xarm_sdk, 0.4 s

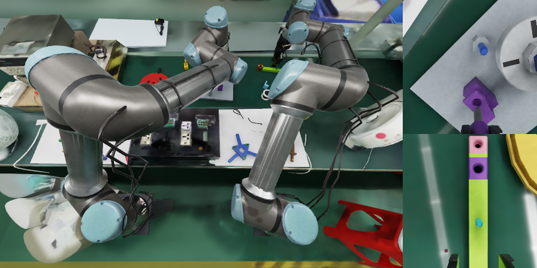R 839 -439 59, 0 0 -100, -99 16 0, 41. L 675 -107 138, 17 -20 -97, 77 64 0, 21. Camera 76 1 753, 38 0 -93, 1 -100 0
right.set_servo_cartesian([838.6, -439.2, 58.6, -179.8, 0.2, -99.3])
right.set_gripper_position(393)
left.set_servo_cartesian([674.5, -106.7, 138.3, -179.8, 15.2, 129.9])
left.set_gripper_position(202)

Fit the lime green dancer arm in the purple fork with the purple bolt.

right.set_servo_cartesian([838.6, -439.2, 58.5, -179.8, 0.2, -99.2])
right.set_gripper_position(388)
left.set_servo_cartesian([674.9, -106.9, 142.1, -179.9, 15.5, 129.9])
left.set_gripper_position(0)
